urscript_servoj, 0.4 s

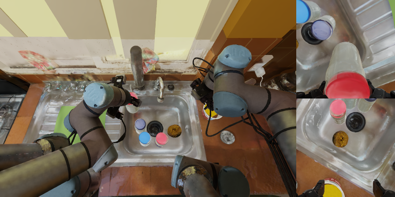R joints 76 -112 130 -111 -92 46, 345 -260 178, 3 -5 -100, 87 50 0, 88. L joints 34 -105 143 -153 -78 -23, 379 76 144, 41 -23 -88, 50 87 0, 71. Camera 75 3 754, 44 -2 -90, -1 -100 1
servoj([1.3234, -1.9481, 2.2714, -1.9289, -1.6038, 0.8102]) # right
rq_move(0) # right
servoj([0.5988, -1.8412, 2.5027, -2.6725, -1.3646, -0.3952]) # left
rq_move(47) # left

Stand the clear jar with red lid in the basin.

servoj([0.5582, -1.3797, 2.5450, -3.1665, -1.3479, -0.4328]) # left
rq_move(161) # left
